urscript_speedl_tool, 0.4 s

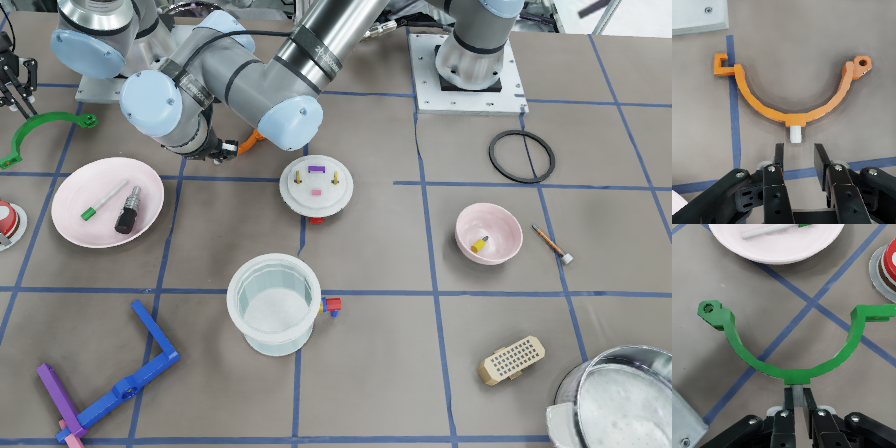R -565 745 669, 29 90 -32, -74 0 -67, 12. L -199 749 579, 4 90 42, 100 0 -10, 29. Camera 801, 5 86 50, 100 -5 0

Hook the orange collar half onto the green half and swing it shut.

speedl(in_tool([0.000, 0.000, 0.000, 0.00, 0.00, 0.00]), a=5) # right
rq_move(254) # right
speedl(in_tool([0.000, 0.001, 0.047, 0.00, 0.00, 0.00]), a=5) # left
rq_move(172) # left
